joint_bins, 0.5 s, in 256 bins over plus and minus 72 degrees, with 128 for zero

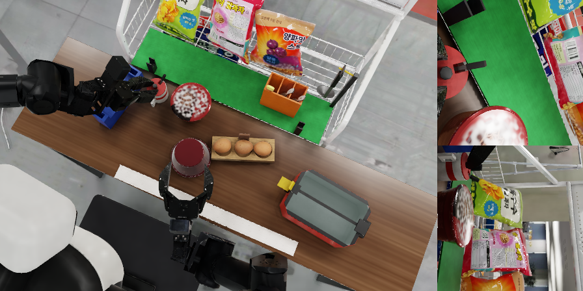R joints 140 -134 -62 -92 -23 -51 -73, 360 -115 120, 95 33 0, 33 -95 0, 92. L joints -60 48 -86 -104 86 24 30, 523 74 93, 60 -36 -71, -50 -87 2, 25. Camera 175 -279 1249, 22 9 -97, 39 -92 0

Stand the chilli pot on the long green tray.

128 128 128 128 128 128 128 254 127 136 131 111 140 130 146 71
